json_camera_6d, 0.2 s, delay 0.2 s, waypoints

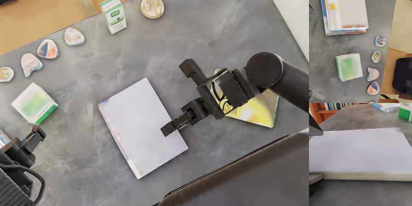R 47 71 875, -68 52 52, 52 -16 84, 65. L -312 93 698, -31 -23 92, 79 -60 12, 107. Camera 919, 0 -18 -98
{"right": {"position": [0.047, 0.071, 0.875], "rotation": [-0.516, -0.842, 0.159, 0.522, -0.161, 0.838], "gripper": 0.065}, "left": {"position": [-0.312, 0.093, 0.698], "rotation": [-0.526, -0.769, -0.364, 0.793, -0.598, 0.117], "gripper": 0.107}}

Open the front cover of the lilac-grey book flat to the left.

{"right": {"position": [0.041, 0.074, 0.859], "rotation": [-0.520, -0.839, 0.158, 0.521, -0.165, 0.838], "gripper": 0.065}, "left": {"position": [-0.312, 0.092, 0.699], "rotation": [-0.519, -0.773, -0.365, 0.798, -0.591, 0.116], "gripper": 0.107}}
